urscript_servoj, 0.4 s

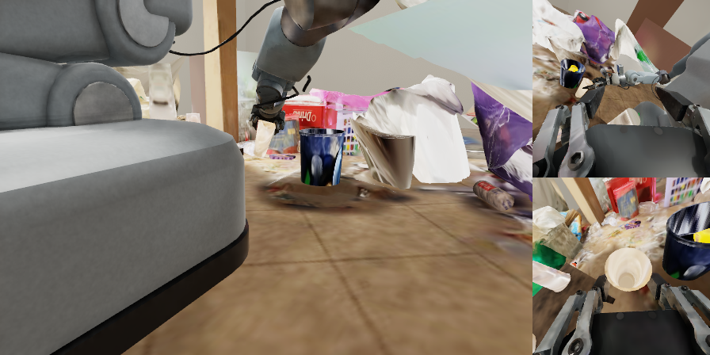R joints -70 57 -8 102 41 -16 9, 426 -30 197, 68 49 -55, 43 -87 -25, 57. L joints 33 8 43 -109 -85 -9 66, 263 195 473, 12 -98 -18, -81 -20 55, 86. Camera -476 -579 323, 83 50 -25, 52 -85 0
servoj([-1.2137, 1.0001, -0.1427, 1.7879, 0.7173, -0.2780, 0.1616]) # right
rq_move(112) # right
servoj([0.5723, 0.1320, 0.7490, -1.9004, -1.4842, -0.1504, 1.1508]) # left
rq_move(40) # left

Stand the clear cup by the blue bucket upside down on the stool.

servoj([-1.3118, 0.9955, -0.0576, 1.8994, 0.8359, -0.1658, 0.1213]) # right
rq_move(119) # right
servoj([0.5468, 0.0175, 0.7128, -1.8025, -1.6328, 0.0356, 1.2414]) # left
rq_move(66) # left
